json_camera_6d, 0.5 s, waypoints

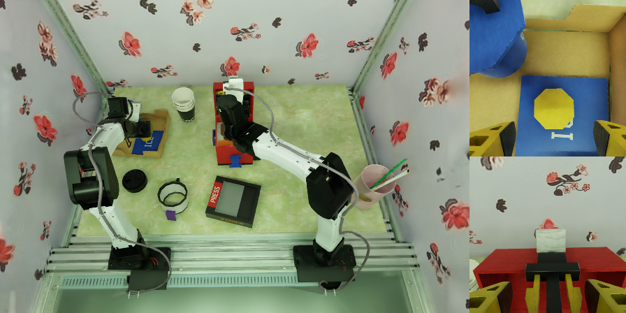R -6 -207 909, -3 -75 66, 100 -3 1, 52. L -371 -107 1082, 0 -9 100, 100 0 0, 58. Camera 985, -1 -49 -87
{"right": {"position": [-0.006, -0.207, 0.909], "rotation": [-0.013, -0.665, -0.747, 1.000, -0.029, 0.008], "gripper": 0.052}, "left": {"position": [-0.371, -0.107, 1.082], "rotation": [0.003, -0.996, -0.088, 1.000, 0.003, -0.001], "gripper": 0.058}}

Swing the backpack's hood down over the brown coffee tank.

{"right": {"position": [-0.004, -0.207, 0.909], "rotation": [-0.021, -0.666, -0.745, 0.999, -0.035, 0.003], "gripper": 0.022}, "left": {"position": [-0.371, -0.107, 1.085], "rotation": [0.002, -0.996, -0.084, 1.000, 0.002, 0.002], "gripper": 0.058}}
